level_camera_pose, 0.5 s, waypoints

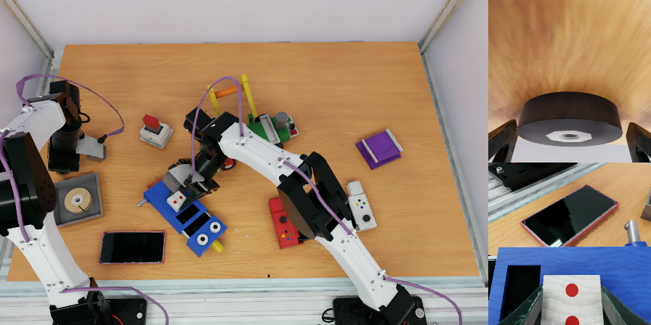R -151 798 249, -63 50 -60, -71 -6 70, 36. L -471 847 378, -45 89 -9, 18 -1 -98, 78. Camera 863, 1 92 40, 100 -1 0
R462699312437550440429494570036 L382712344455589491518499402078

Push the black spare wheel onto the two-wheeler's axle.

R462699312437550440429494570021 L382712344455589491518499402049
